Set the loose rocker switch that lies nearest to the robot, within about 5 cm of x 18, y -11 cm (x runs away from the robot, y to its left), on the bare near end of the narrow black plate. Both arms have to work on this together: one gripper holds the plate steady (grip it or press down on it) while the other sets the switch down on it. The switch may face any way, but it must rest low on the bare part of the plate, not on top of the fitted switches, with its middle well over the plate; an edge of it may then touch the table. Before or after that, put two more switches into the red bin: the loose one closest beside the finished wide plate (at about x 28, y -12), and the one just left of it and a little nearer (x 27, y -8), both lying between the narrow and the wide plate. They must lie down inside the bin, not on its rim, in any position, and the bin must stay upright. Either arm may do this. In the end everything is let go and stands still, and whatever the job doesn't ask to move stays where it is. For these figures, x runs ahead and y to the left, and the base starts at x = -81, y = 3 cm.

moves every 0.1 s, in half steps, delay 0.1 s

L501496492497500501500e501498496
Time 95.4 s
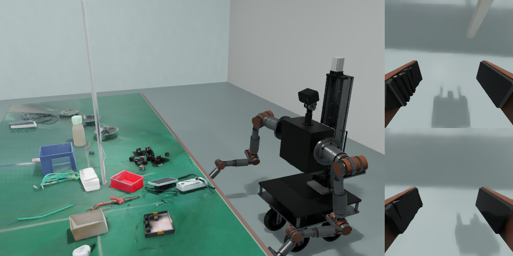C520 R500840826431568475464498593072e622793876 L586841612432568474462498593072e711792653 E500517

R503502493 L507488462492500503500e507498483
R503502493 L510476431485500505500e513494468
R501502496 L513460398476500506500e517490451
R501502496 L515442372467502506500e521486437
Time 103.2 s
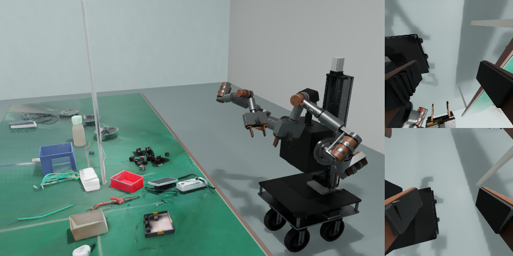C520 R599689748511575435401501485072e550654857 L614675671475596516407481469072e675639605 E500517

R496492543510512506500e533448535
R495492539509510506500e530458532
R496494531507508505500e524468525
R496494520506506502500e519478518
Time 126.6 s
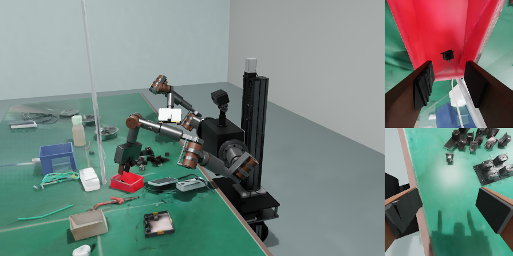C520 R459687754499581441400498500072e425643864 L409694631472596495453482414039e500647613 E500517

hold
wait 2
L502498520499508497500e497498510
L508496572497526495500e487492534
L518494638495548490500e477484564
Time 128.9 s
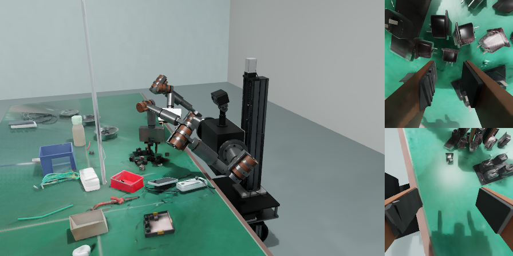C520 R459687755498581441400498500072e425643864 L437702711500600500400500507031e489644656 E500517

L500512500
L501510498
L501508498
L500508500
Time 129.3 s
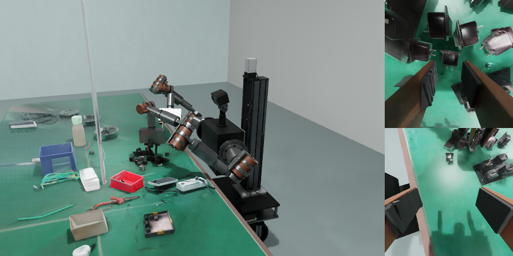C520 R459687755498581441400498500072e425643864 L437704710500600500400500507031e489645655 E500517

L500508500
L500506500
L500506500
L500506500
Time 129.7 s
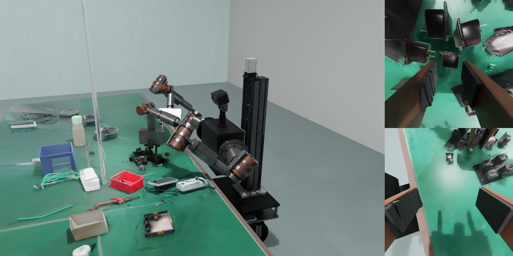C520 R459687755498581441400498500072e425643864 L437706711500600500400500507031e489645654 E500517

hold
L500504500
L500506500
L500506500
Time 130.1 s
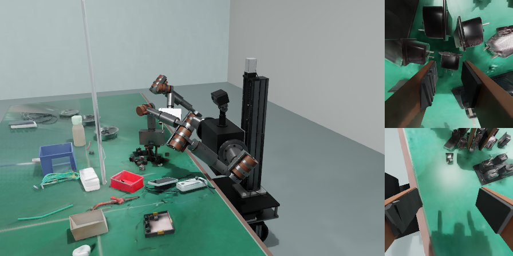C520 R459687755498581441400498500072e425643864 L437707711500600500400500507031e488645654 E500517

L500506500
L500506500
L501504498
L500504500
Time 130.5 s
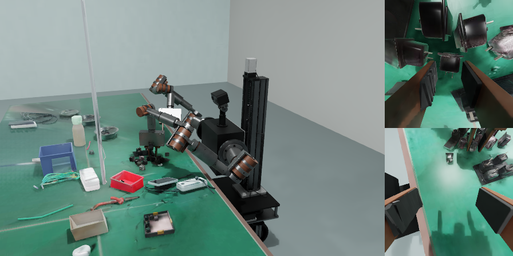C520 R459687755498581441400498500072e425643864 L437708710501600500400501507031e488646654 E500517

L500504500
hold
hold
hold
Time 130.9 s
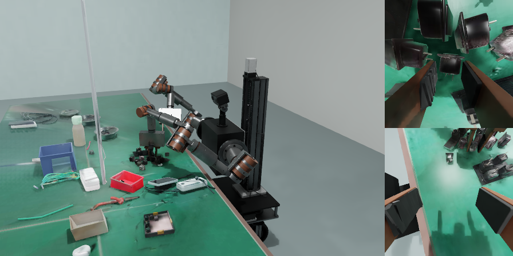C520 R459687755498581441400498500072e425643864 L437708710501600500400501507031e488646654 E500517

hold
L500500500500500500495
L500500500500500500495
L500500500500500500491
L500500500500500500495
L500500500500500500491
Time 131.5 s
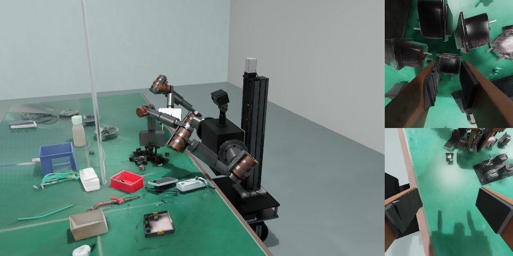C520 R459687755498581441400498500072e425643864 L437708711500600500400500507027e488646653 E500517

L500500500500500500495
L500500500500500500495
L500500500500500500495
L500500500500500500506
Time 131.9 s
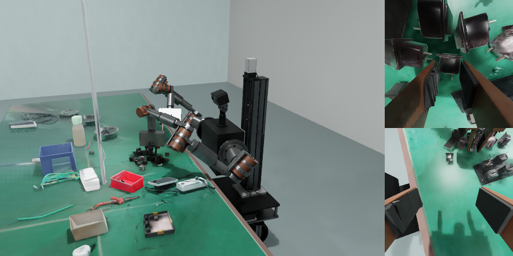C520 R459687755498581441400498500072e425643865 L437708711500600500400500507027e488646654 E500517

hold
hold
L498478499e505494510
L500436500e513484525
L501426503e514482528
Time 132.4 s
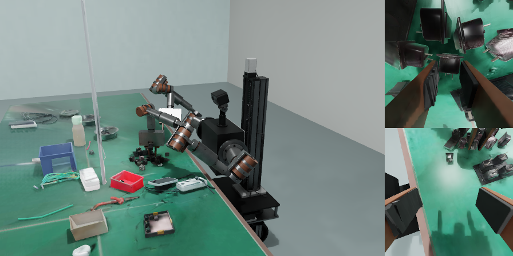C520 R459687755498581441400498500072e425643865 L437703710501600500400501507027e489645655 E500517

L501460504e507490517
L499492502
hold
hold
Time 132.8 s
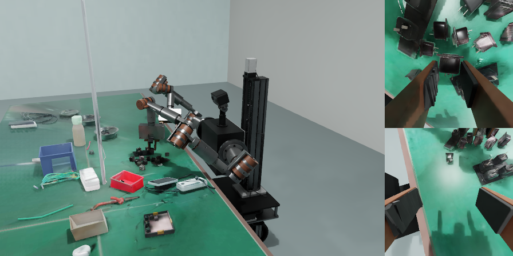C520 R459687755498581441400498500072e425643865 L437697710500600500400500507026e490643656 E500517

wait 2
L494496487499502502500e501498492
L476490457500506506500e504496470
L458482415501510511500e507494439
L445476373500514513500e511494413
L440474342499516515500e517498396
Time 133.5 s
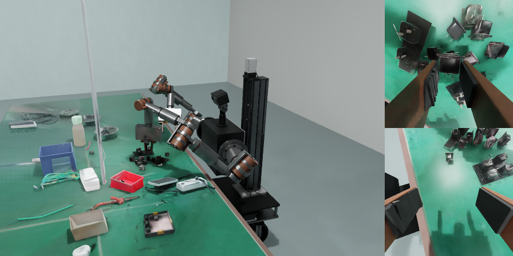C520 R459687755498581441400498500072e425643865 L429694694494600500401494516026e492643645 E500517

L443478320499518516500e526502382
L455484309496520518500e533508378
L467492309493518515500e538514384
L480498321492516512500e538518397
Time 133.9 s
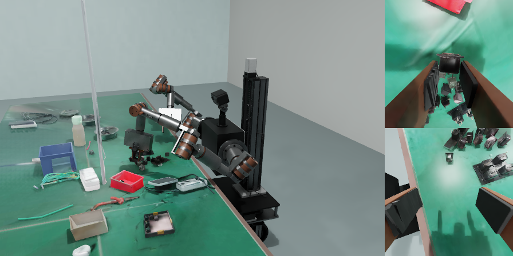C520 R459687755498581441400498500072e425643865 L419691655482598499407483531026e497644623 E500517

L491504346492512510500e537518413
L498506384496510507500e532516435
L501506431497506503500e519510462
L500502473e506504487
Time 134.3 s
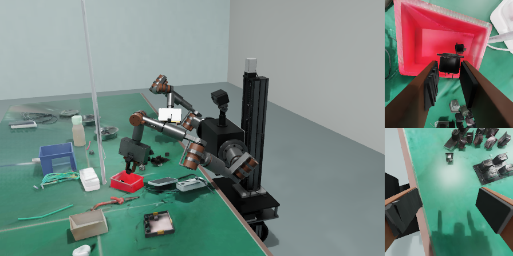C520 R459687755498581441400498500072e425643864 L418692629476597495410480539026e503647609 E500517

L499500496
hold
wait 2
L498528499e500510487
L498580499e502530467
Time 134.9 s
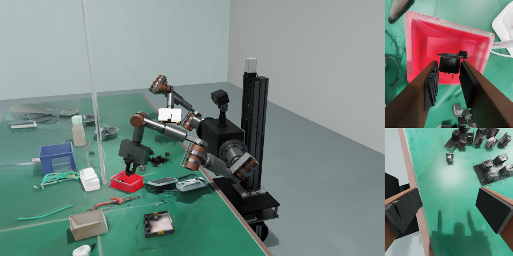C520 R459687754499581441400498500072e425643864 L418694629476597495411479540026e505648606 E500517

L502590501e502534463
L504546501e500518481
L502510501
hold
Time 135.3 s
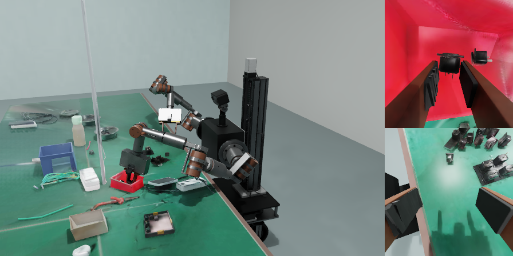C520 R459687754499581441400498500072e425643864 L418706629477597495410480540026e505652602 E500517

hold
hold
L500500500500500500514
L500500500500500500514
L500500500500500500505
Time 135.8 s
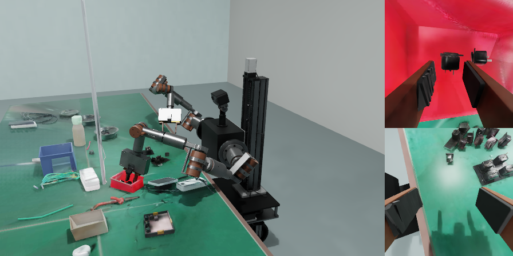C520 R459687754499581441400498500072e425643864 L418706629477597495410480539040e505652602 E500517

hold
hold
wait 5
L503478499e502492507
L508436501e504474520
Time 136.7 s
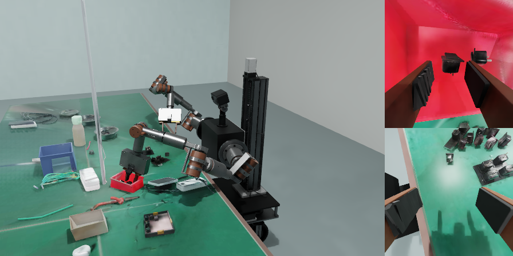C520 R459687754499581441400498500072e425643864 L419704629477597495410480539040e505651603 E500517

L508426502e505470523
L503460503e502484513
L501490503
L500500500
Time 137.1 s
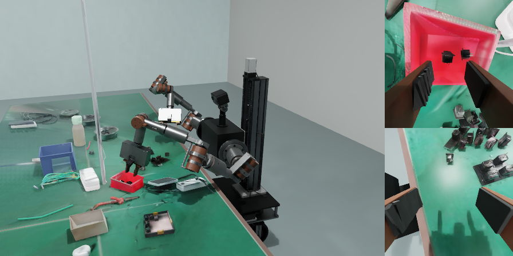C520 R459687754499581441400498500072e425643864 L419694629476597495410479539040e505648606 E500517

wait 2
L508500539503506497500e495498509
L530502632513520492500e484490530
L569506725523536482500e474484554
L609508757523542474500e469482570
